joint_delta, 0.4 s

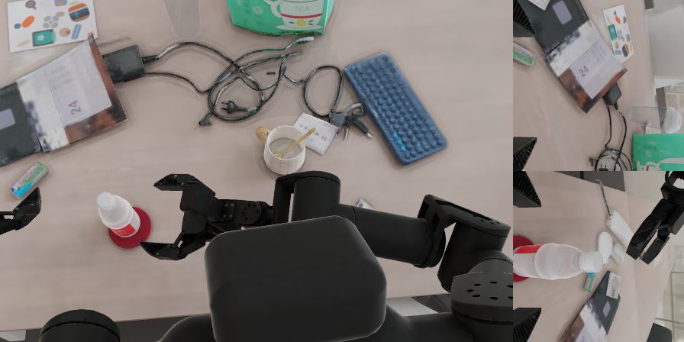R joints -31 -27 69 -122 -37 38 -2, 299 218 141, 21 88 -42, 97 -24 0, 108. L joints 21 23 45 -131 3 55 -64, 370 444 177, 76 -31 -57, -36 -93 3, 108. Camera 19 29 1079, 35 -3 -94, -8 -100 0

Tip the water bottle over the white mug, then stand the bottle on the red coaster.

R501478487465485514495501
